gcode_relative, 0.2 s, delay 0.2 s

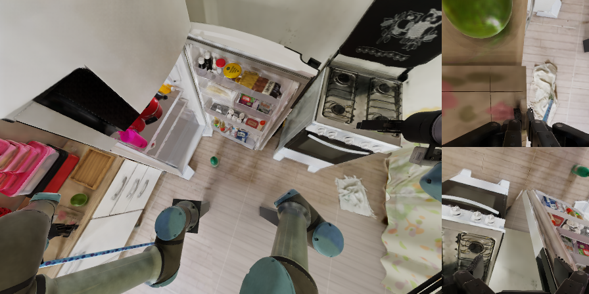R 376 -373 410, 46 0 -89, 3 100 2, 87. L -108 887 22, 0 0 -100, -19 -98 1, 9. Camera 126 82 850, 31 7 -95, 9 -100 -4

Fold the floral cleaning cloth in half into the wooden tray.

T2 G91 G1 X1.7 Y8.2 Z29.0 A-1.0 B0.3 C0.0 S0.5
